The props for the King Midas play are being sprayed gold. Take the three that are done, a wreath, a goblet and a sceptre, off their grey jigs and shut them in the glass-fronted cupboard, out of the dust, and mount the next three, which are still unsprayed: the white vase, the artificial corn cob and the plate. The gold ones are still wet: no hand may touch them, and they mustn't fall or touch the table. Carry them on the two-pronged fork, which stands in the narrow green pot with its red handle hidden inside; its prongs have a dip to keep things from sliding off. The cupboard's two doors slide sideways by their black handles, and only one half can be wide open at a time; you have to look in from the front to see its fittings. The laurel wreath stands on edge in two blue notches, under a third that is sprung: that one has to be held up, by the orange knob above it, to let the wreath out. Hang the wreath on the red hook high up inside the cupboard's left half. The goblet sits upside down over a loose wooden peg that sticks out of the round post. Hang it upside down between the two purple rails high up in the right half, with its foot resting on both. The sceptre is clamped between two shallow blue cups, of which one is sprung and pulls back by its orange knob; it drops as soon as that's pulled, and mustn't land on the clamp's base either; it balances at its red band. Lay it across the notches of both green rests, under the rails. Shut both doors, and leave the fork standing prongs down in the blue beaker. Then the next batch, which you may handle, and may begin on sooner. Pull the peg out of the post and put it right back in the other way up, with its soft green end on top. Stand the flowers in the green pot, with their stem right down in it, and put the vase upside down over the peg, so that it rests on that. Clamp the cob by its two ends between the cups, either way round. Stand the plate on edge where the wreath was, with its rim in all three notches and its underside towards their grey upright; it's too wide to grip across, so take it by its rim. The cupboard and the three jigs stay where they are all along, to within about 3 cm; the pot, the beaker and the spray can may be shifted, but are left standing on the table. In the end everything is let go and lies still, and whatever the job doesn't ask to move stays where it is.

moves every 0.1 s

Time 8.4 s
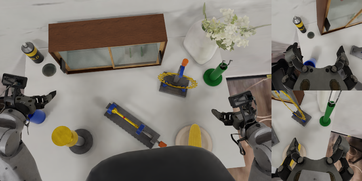C573 R582709301473561575594498535121e582694180 L408700314513558581598501483121e431697199

R501497510505504501460
R501495520511508502460
R498495524513510503460
R498496524512510503474
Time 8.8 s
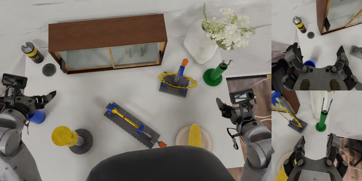C573 R584707307481551584597495525079e576696181 L408700314513558581598501483121e431697199

R498494524513510503486
R498494524513510504495
R497496524513510504500
R498496524513510503500
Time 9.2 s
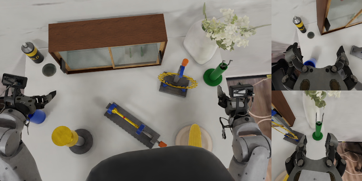C573 R584704317493533594599495510066e566698183 L408700314513558581598501483121e431697199

R497496522511509503500
R498496519509507503500
R498497516508506502500
R498499509505503501500
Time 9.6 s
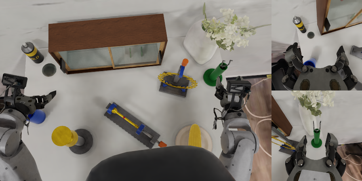C573 R584702325503519598600497497066e560699187 L408700314513558581598501483121e431697199

R497500507503502502500
R500498508504503501500
R499498508504503501500
R499499507503503501500
